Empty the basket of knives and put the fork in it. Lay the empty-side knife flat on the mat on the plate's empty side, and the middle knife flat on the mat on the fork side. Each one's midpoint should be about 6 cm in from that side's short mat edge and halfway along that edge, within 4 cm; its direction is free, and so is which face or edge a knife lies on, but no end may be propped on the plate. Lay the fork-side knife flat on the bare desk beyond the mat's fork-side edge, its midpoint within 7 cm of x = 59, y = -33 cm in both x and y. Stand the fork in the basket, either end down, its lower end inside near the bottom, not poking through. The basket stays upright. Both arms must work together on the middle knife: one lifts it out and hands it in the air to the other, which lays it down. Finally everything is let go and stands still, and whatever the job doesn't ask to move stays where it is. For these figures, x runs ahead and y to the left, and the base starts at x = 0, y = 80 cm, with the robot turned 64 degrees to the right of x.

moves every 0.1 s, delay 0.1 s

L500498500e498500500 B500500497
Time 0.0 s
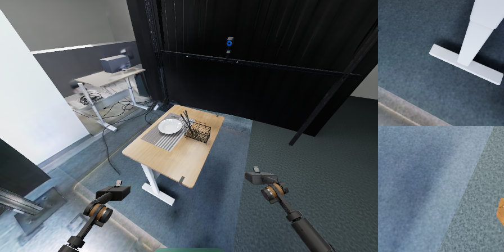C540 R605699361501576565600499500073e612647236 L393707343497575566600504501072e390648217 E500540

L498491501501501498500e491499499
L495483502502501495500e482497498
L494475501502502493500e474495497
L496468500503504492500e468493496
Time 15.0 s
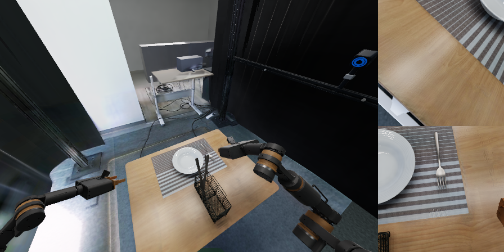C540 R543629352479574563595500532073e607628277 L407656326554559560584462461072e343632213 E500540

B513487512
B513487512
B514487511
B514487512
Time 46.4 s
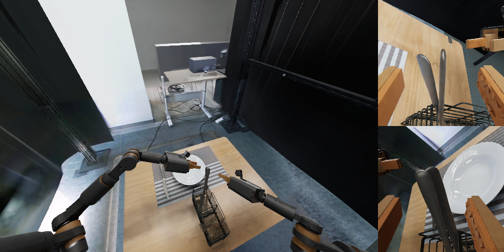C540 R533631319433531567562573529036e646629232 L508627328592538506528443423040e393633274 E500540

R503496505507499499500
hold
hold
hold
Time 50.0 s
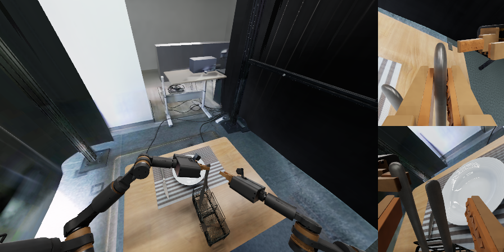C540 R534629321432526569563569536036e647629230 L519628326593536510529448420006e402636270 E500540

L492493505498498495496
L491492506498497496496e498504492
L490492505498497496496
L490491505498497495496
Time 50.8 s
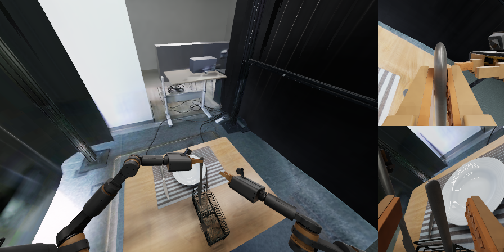C540 R534629321432526569563569536036e647629230 L511620330596523515526437427006e399638265 E500540

L492492507492498495496
L492492508492498496496
L492492507491499496496
L493491507492499495496
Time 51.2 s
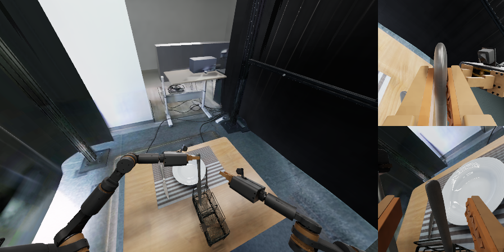C540 R534629321432526569563569536036e647629230 L508617333597518514523427435006e398638265 E500540

L494491508492499496496
L493491508491499497496
L493489508491500496496
L494491507492500497496
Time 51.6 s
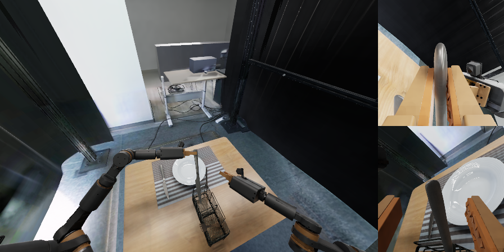C540 R534629321432526569563569536036e647629230 L505613336598514513519418446006e398637267 E500540

L495491507492501498496
L495489507491502497496
L495488509491501497496
L495490508492501498496
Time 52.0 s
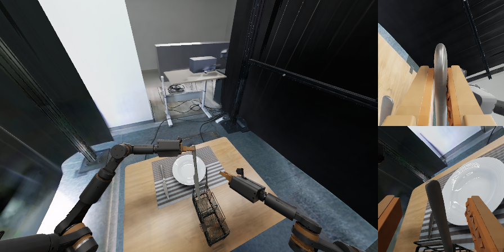C540 R534629321432526569563569536036e647629230 L503609339599512510515411458006e398635271 E500540

L495490507492501498496
L495490507491501498496
L497494505495501498496
L500498502
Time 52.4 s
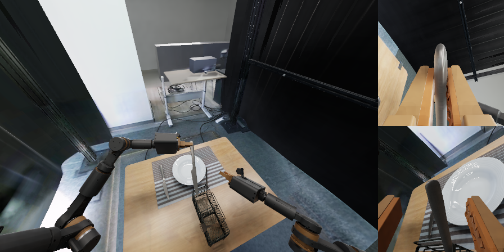C540 R534629321432526569563569536036e647629230 L501606342599510507512406469006e397632275 E500540

hold
hold
hold
R496504501503499501500
R492508501506499501500
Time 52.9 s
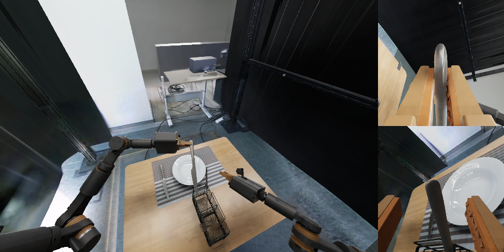C540 R534630321432525569563569537036e646629229 L501605342599510506511405469006e397632275 E500540

R491511500505499500500
R490511500505498500500
R491511500506498501500
R495508500504499501500
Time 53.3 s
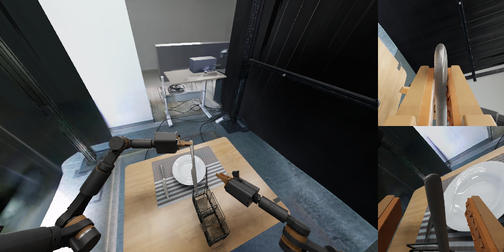C540 R530634321430518569561565545036e641633223 L501605342599510506511405469006e397632275 E500540

R495508500503499500500
R492509501506499500500
R491511501506499501500
R493509501504499501500
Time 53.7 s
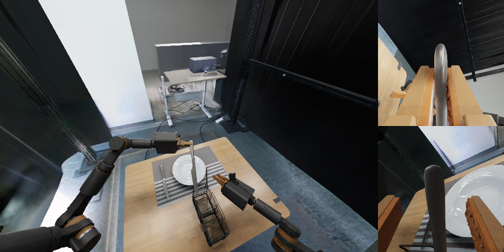C540 R527637321428512569560561552036e634637217 L501605342599510506511405469006e397632275 E500540

R493507503504499501500
R491507504505499500500
R490506505
R490504507
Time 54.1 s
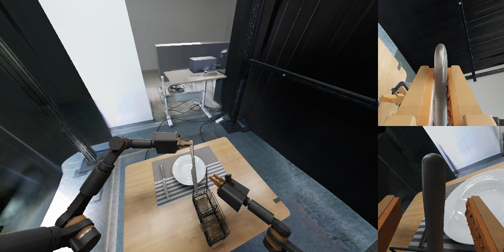C540 R523640322427507568559558557036e625640213 L501605342599510506511405469006e397632275 E500540

R490503508
R490501508
R491500508
R492500508
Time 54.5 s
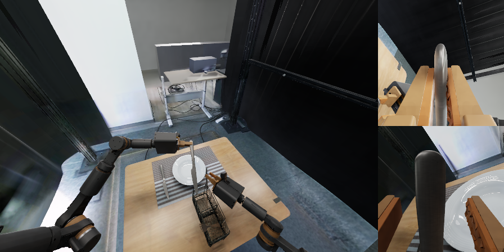C540 R519641326427507568559558557036e621642216 L501605342599510506511405469006e397632275 E500540

R493500506
R493500505
R496500503500500501464
R499500501500500501464
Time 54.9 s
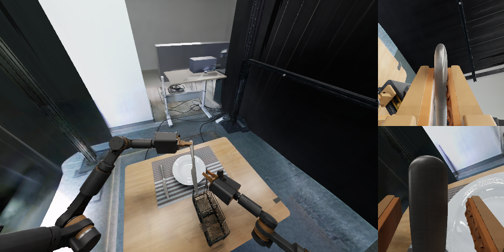C540 R516641329427506568558558557026e619642219 L501605342599510506511405469006e397632275 E500540

R500500500500500500474
R500500500500500500484
R500500500500500500484
R500500500500500500484
R500495503
R500490507
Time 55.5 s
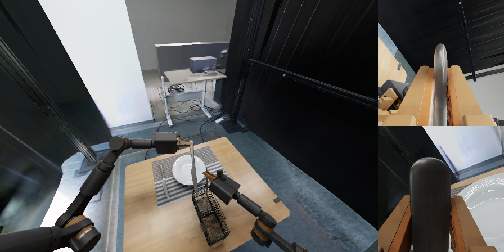C540 R516641329427506568559558557017e619642220 L501605342599510506511405469006e397632275 E500540

R500489508499499500490
R500488508
R500488508
R499488507499500500490
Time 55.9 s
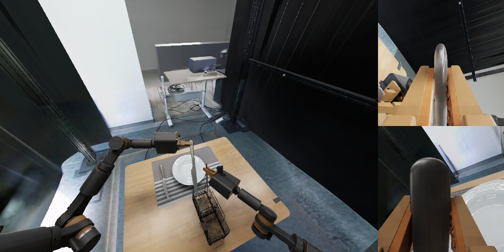C540 R516638332427508568559558556017e623641227 L501605342599510506511405469006e397632275 E500540

R499489507
R500491506
R500491506499500500490
R499489507497500500490
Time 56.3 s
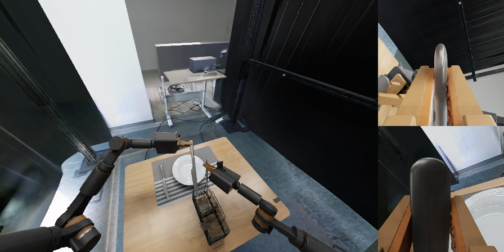C540 R516633335427509568559559555017e626639234 L501605342599510506511405469006e397632275 E500540

R499488507497500500490
R499488508498500500490
R499488508498500500490
R500487508497500500490
